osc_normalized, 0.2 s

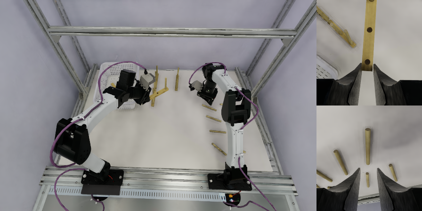R 443 -264 62, 1 0 -100, 91 -41 1, 26. L 363 103 193, 51 -61 -61, -76 -65 1, 18. Camera -181 15 928, 56 3 -83, 4 -100 -1

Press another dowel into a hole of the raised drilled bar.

[-0.003, -0.001, 0.003, -0.002, -0.005, 0.001, 0.37, 0.000, 0.000, 0.000, 0.000, 0.000, 0.000, 1.00]
